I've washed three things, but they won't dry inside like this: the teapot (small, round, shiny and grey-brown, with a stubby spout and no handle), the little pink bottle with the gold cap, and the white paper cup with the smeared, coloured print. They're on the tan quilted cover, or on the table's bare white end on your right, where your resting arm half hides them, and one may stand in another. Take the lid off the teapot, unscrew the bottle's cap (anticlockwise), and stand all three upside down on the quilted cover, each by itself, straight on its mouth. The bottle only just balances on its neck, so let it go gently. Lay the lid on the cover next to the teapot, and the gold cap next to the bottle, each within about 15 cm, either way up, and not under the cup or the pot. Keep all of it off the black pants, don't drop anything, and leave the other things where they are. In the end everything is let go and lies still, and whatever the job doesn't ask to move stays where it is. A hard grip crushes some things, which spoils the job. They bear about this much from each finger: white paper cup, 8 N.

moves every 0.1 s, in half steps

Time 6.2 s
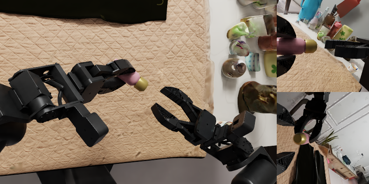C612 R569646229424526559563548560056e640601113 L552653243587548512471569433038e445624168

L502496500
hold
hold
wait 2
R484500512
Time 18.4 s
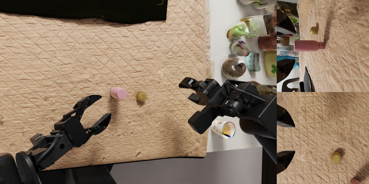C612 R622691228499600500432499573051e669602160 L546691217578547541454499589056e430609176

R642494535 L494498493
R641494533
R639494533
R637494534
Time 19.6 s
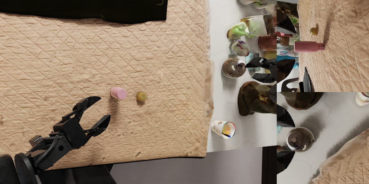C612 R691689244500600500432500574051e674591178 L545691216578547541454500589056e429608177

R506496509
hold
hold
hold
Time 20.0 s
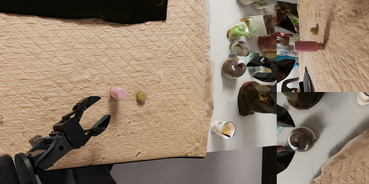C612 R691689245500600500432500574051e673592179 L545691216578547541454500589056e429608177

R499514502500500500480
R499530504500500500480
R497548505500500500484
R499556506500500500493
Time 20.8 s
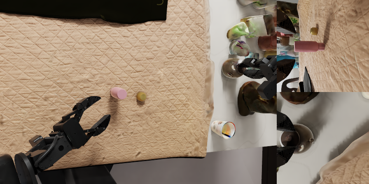C612 R691700245500600500432500574032e670598184 L545691216578547541454500589056e429608177

hold
hold
hold
R500500500500500500468
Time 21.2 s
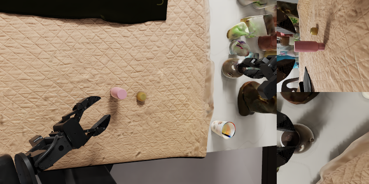C612 R691700245500600500432500574028e670598184 L545691216578547541454500589056e429608177

R500500500500500500468
R500500500500500500476
R498502499500500500489
R498496499500500500489
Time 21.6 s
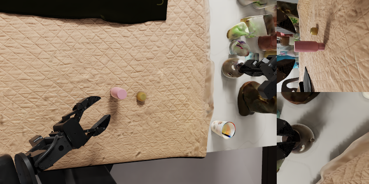C612 R691700246500600500432500574011e670597184 L545691216578547541454500589056e429608177

R500490498500500500489
R485470499
R474450502
R431460504
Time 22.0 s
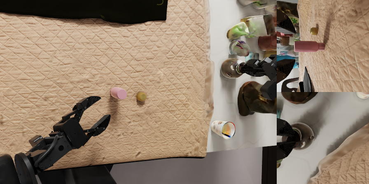C612 R686693246500600500433500574011e672595179 L545691216578547541454500589056e429608177

R398476501
R366494497
R362498497
R356500501
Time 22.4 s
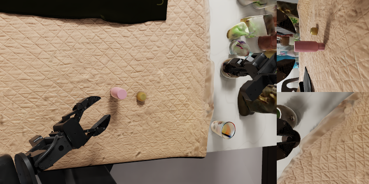C612 R662691247501600500433501574011e672597172 L545691216578547541454500589056e429608177

R353498504
R353498506
R351500504
R354504508
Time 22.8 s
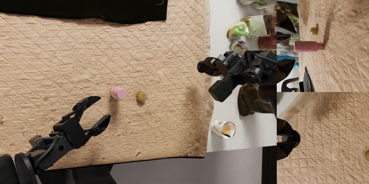C612 R634692247501600499433501574011e665609172 L545691216578547541454500589056e429608177

R356508507
R370530506
R382552505e443552528
R424574501e456536525
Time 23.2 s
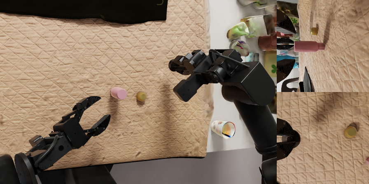C612 R610700248500600501432499574011e654621176 L545691216578547541454500589056e429608177

R459584501
R489576498
R495562497
R502538500
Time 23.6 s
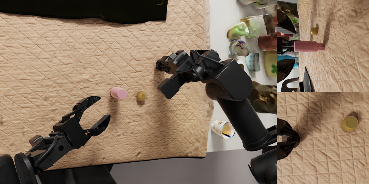C612 R607714248500600500432500574011e649624178 L545691216578547541454500589056e429608177

R501520498
R502506500
hold
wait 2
R500500502500502500540
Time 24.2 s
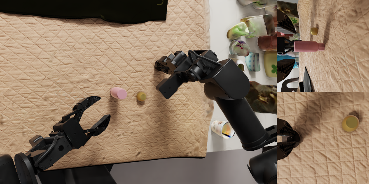C612 R607715248500600500432500574013e648625178 L545691216578547541454500589056e429608177

R500500502500502500540
R502494500500500500540
R502490500500500500540
R508466500500506500540
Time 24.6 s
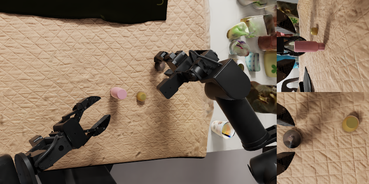C612 R607714248500600500433500574063e649624177 L545691216578547541454500589056e429608177

R514444499500514502540
R539446501503536503535
R563460496505556505523
R582478489503570505512
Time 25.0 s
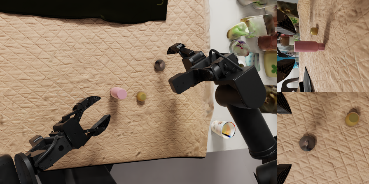C612 R616705248498600502458497591102e652622170 L545691216578547541454500589056e429608177

R586486488504576507500
R588490488504578507500
R588490488504578509500
R588490490506578509500
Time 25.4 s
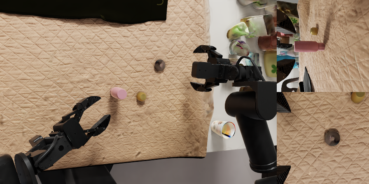C612 R634703247495600508512493599105e650623159 L545691216578547541454500589056e429608177

R588490490506578507500
R586490490504578507500
R586488492504578509500
R591490493504580507500
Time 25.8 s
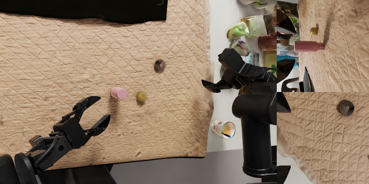C612 R652701245496599513563492577105e644627156 L545691216578547541454500589056e429608177

R590490491504580507500e478516511
R587488496506578507500e481514523
R592488497506578507500
R590488497506580509500
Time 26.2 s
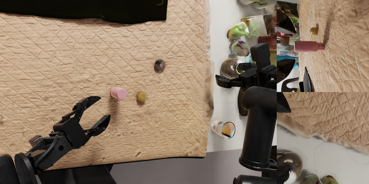C612 R670699243500598517595495531105e640630161 L545691216578547541454500589056e429608177

R590486497508580506500
R586488498508576506500
R582490497506572509500
R562490500503554505500
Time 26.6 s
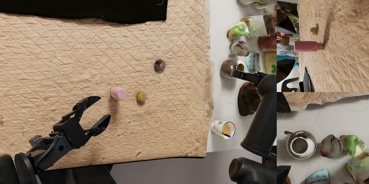C612 R687697242505598520598499480105e638632172 L545691216578547541454500589056e429608177

R540492503503536503500e485502551
R515498503503516503500e482506529
R501502504503506503500
hold
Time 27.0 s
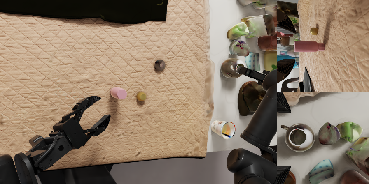C612 R690696242506598520595500470105e636632177 L545691216578547541454500589056e429608177

hold
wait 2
R497518505
R496534509
R494566518
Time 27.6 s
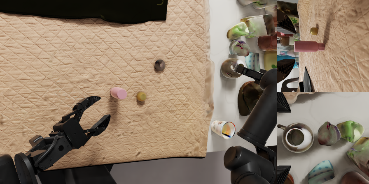C612 R691701243507598520595499470105e633633180 L545691216578547541454500589056e429608177

R499588521500498502500
R494586520
R497572515
R500542510
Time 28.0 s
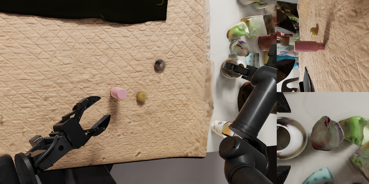C612 R691717246507598520596500470105e629633186 L545691216578547541454500589056e429608177

R497522505
R501508504
R499504502
hold
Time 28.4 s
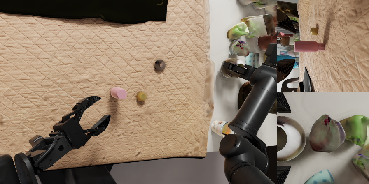C612 R691719247506598520595500470105e629633187 L545691216578547541454500589056e429608177

hold
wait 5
R500500500500500500464 L494490499490496492540
R500500500500500500464 L490480500480492486540
R500500500500500500468 L478464501461482472539
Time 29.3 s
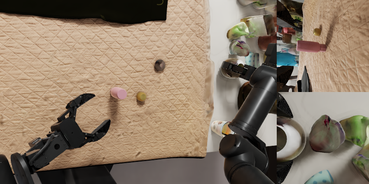C612 R691719247506598520595500470087e629633187 L544688216580545539450515585089e428606177

R500500500500500500481 L473446500443476460522
R500494500500500500484 L467440501436474455510
R502488500500500500484e514498491 L467436501436472453500
R498456499500494498484e520500473 L477446505434474456500
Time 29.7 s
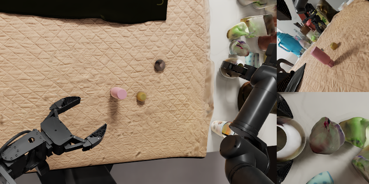C612 R690717247505598521595502470086e630633185 L538676217586536536449566555105e423598176

R499428496497488495490 L487458507430478457500
R482414500498464492490 L507470521430482457500
R465412500500442490490 L519480530430486457500
R457436494500428492490 L525484537430488457500
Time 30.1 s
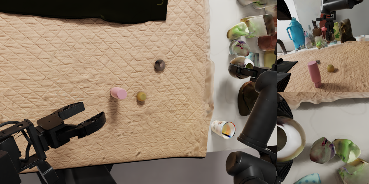C612 R684701248502598522600498499086e637632173 L539671220591526531471596504105e423596179

R454456496501422498490 L524488540428488457500
R454468494503420503490 L524490542429488459500
R458468497503422505490 L524492542429488459500
R462470497503424505490 L524492540427492462500
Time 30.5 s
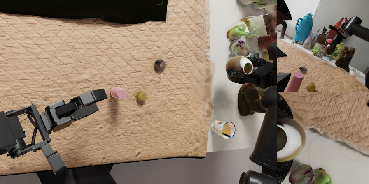C612 R674694248485597522585501553086e645627161 L544669227595514528502587451105e428604183

R463470498505422503490 L523494538425496462500
R463470498505422505490 L523494538424500464500e546558520
R462472497503424505490 L524496533424504464500e552558519
R461472499504428507490 L521494538424504464500
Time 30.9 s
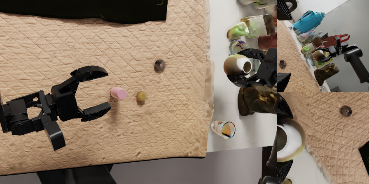C612 R664688249470595514543501590086e654620159 L549667234597502523520543412105e436615188

R451472499506430509490e552452521 L522498534424506464500
R430466506513452520490e530470507 L523496529424508464500
R409464507515472529490 L527496527422510467500
R384464505518488541490 L527494527423514469500
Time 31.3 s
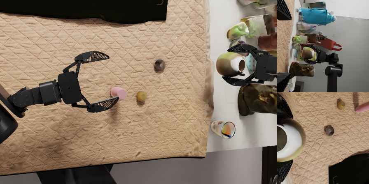C612 R647680250451586512515495599086e658616160 L553666241598490520518483403105e444621193

R375456511521498544490 L531492526423520471500e518510514
R371454512521502546490e466526471 L531488526423522471500e518508516
R369454512522500548490e463526474 L527482535423520471500
R370458506519498547490 L526486533423522471500
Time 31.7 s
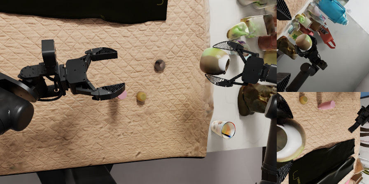C612 R622671253425562524519485597086e650623155 L558665247597479514495430429105e449622197

R366458507520500549490 L527484537425524470500
R366454509522500548490 L536484533428524474500
R366454509522500548490 L546480530431524475500
R371456510522500548490 L543482517451520483500e550514529
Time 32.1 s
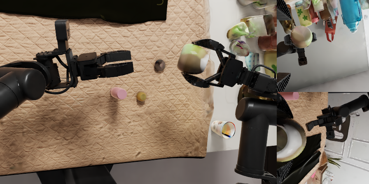C612 R595661255410529531525478594086e636631153 L566662252594467511471408475105e457624206

R377458510519500547490 L535488508469514491500e539512518
R412468508514500534490 L516494508486504495500
R440478506509500521490 L507498503
R474488504504500509490e505498505
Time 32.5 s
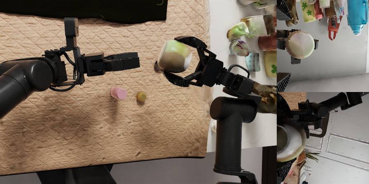C612 R580656257406507534531475592086e626635155 L569661253593465511467407485105e461625208

R488496501e517494502
hold
R496500499
hold
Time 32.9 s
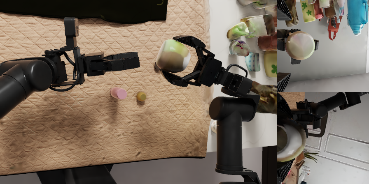C612 R579656257406506533531475592086e627635155 L569661253593465511467407485105e461625208

hold
L517494502
L531490503
L561476506
L582470509
